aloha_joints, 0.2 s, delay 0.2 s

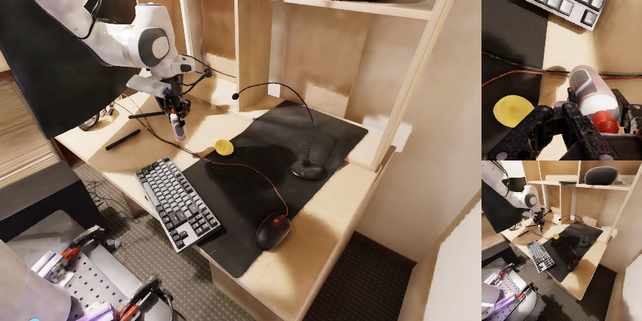R joints 9 18 6 -117 -5 137 15, 578 156 149, 2 -2 -100, -3 100 -2, 41. Camera 89 -464 619, 61 45 -65, 58 -81 -1
[0.158, 0.313, 0.113, -2.048, -0.093, 2.392, 0.266, 0.46]

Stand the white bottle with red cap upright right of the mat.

[0.152, 0.313, 0.123, -2.045, -0.065, 2.370, 0.249, 0.02]
